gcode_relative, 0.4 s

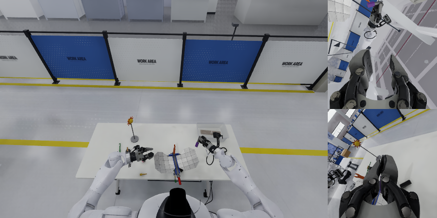R 558 -219 347, 79 60 -11, 39 -63 -67, 8. L 417 133 382, 32 -95 -1, 51 16 84, 34. Camera -101 44 1323, 70 2 -71, 3 -100 0

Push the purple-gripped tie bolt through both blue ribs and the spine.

T1 G91 G1 X-43.8 Y72.4 Z54.9 A23.8 B-0.8 C-7.0 S0.0
T2 G91 G1 X0.5 Y-39.3 Z13.9 A-10.7 B21.6 C-3.7 S34.5
